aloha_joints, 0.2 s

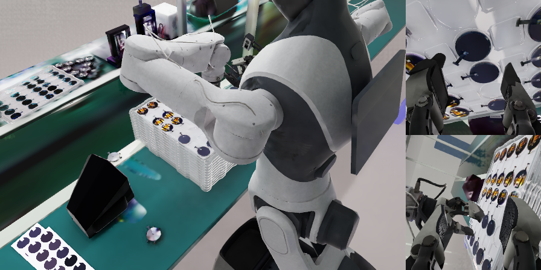R joints -24 0 -8 -111 40 -44 6, 376 -227 278, 58 82 -1, 34 -25 -91, 59. L joints -18 -84 18 -95 1 -23 -69, 317 -40 205, -1 -1 -100, -94 34 0, 55. Camera -237 624 937, 47 -52 -71, -74 -67 0
[-0.310, -1.464, 0.310, -1.660, 0.017, -0.399, -1.203, 0.46, -0.420, 0.002, -0.142, -1.937, 0.691, -0.773, 0.110, 0.49]

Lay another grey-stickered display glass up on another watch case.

[-0.309, -1.487, 0.312, -1.638, 0.025, -0.420, -1.205, 0.46, -0.420, 0.002, -0.142, -1.937, 0.691, -0.773, 0.110, 0.50]
